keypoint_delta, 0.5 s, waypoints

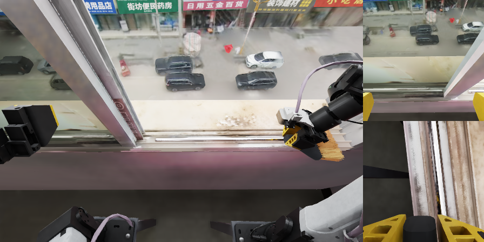R 331 502 212, -43 89 -14, 11 20 97, 27. L -268 232 146, 0 56 83, 100 0 0, 94. Camera 548, -1 88 48, 100 1 0

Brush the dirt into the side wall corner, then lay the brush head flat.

R500507523497501522491490469 L500500500
